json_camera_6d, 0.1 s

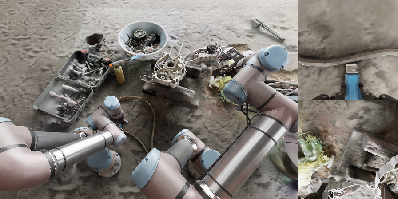R 364 -119 758, 0 0 100, -100 -1 0, 88. L -193 165 1069, 1 49 87, -95 -26 16, 21. Camera 1028, -1 -49 -87
{"right": {"position": [0.364, -0.119, 0.758], "rotation": [-0.006, 1.000, 0.001, -1.000, -0.006, 0.004], "gripper": 0.088}, "left": {"position": [-0.193, 0.165, 1.069], "rotation": [-0.299, 0.835, -0.462, -0.954, -0.256, 0.156], "gripper": 0.021}}

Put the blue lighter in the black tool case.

{"right": {"position": [0.364, -0.119, 0.758], "rotation": [-0.006, 1.000, 0.001, -1.000, -0.006, 0.004], "gripper": 0.088}, "left": {"position": [-0.193, 0.157, 1.055], "rotation": [-0.299, 0.836, -0.461, -0.954, -0.255, 0.156], "gripper": 0.000}}
